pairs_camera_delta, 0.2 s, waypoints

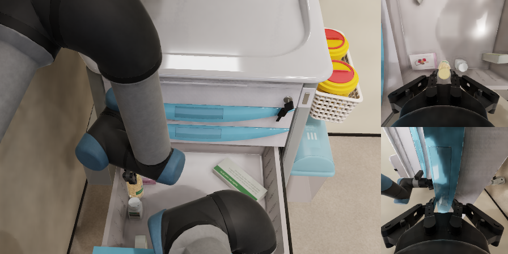R -47 329 1039, -46 -68 57, -1 65 76, 40. L -154 125 1189, -2 66 75, -4 75 -66, 30. Camera 703, 1 -66 -75

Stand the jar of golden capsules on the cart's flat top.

R: position x=+1 y=+0 z=+0 rotation rx=-0.3 ry=+0.2 rz=+0.0 grip=-39 | L: position x=+0 y=-12 z=-14 rotation rx=+0.0 ry=+0.1 rz=+0.2 grip=-30
